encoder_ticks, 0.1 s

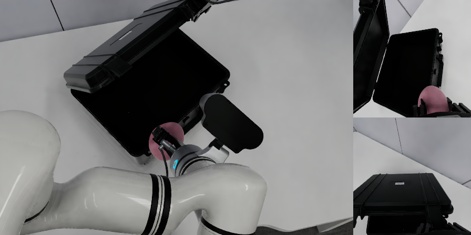R joints 86 97 -89 -26 47 83 -12, 531 -85 299, 26 17 -95, 55 -83 0, 22. L joints -86 -119 158 80 -34 -88 -64, 359 -2 158, 59 9 -80, -57 -66 -49, 42. Camera 106 38 824, 41 -8 -91, -19 -98 0
3029,3157,1034,1757,2588,2998,1913,22,1074,694,3847,2955,1659,1049,1321,42

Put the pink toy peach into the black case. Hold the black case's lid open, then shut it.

3029,3157,1035,1757,2588,2998,1913,11,1074,694,3847,2955,1659,1049,1321,30
